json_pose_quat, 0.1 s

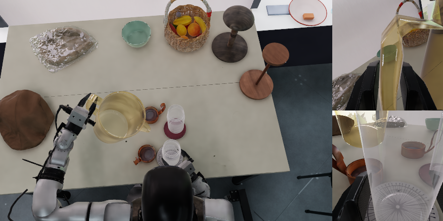R 214 -13 60, 78 63 -1, 63 -78 0, 64. L 364 243 263, 91 -41 -6, -40 -84 -36, 21. Camera -3 -5 1077, 36 1 -93, -2 -100 -1
{"right": {"position": [0.214, -0.013, 0.060], "rotation": [0.235, -0.671, -0.237, -0.662], "gripper": 0.064}, "left": {"position": [0.364, 0.243, 0.263], "rotation": [0.019, 0.670, -0.281, 0.687], "gripper": 0.021}}

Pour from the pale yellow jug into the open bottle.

{"right": {"position": [0.214, -0.015, 0.059], "rotation": [0.234, -0.676, -0.235, -0.658], "gripper": 0.023}, "left": {"position": [0.373, 0.292, 0.258], "rotation": [0.058, 0.691, -0.185, 0.696], "gripper": 0.000}}
